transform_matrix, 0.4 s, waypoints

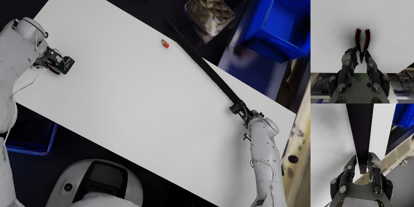R 595 -540 42, 45 -33 -83, 72 -41 55, 32. L 507 441 13, 0 0 -100, -98 18 0, 19. Camera 283 94 950, 22 -16 -96, 30 -93 22
right matrix: 0.525 0.724 0.447 0.595 0.850 -0.413 -0.328 -0.540 -0.053 0.552 -0.832 0.042; gripper: 0.032
left matrix: -0.178 -0.984 0.005 0.507 -0.984 0.178 0.000 0.441 -0.001 -0.005 -1.000 0.013; gripper: 0.019

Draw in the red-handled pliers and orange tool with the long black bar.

right matrix: 0.524 0.725 0.448 0.599 0.850 -0.413 -0.326 -0.532 -0.052 0.551 -0.833 0.040; gripper: 0.000
left matrix: -0.176 -0.984 0.007 0.507 -0.984 0.176 -0.004 0.441 0.003 -0.007 -1.000 0.013; gripper: 0.000
